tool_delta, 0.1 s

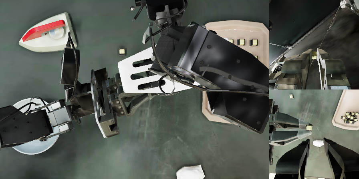R 58 592 61, 0 100 0, 98 0 22, 29. L 39 650 53, 94 -14 32, -11 75 65, 17. Camera 861, 0 100 7, 100 0 0

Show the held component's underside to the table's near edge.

R500500500500500500501 L492501506509496538485
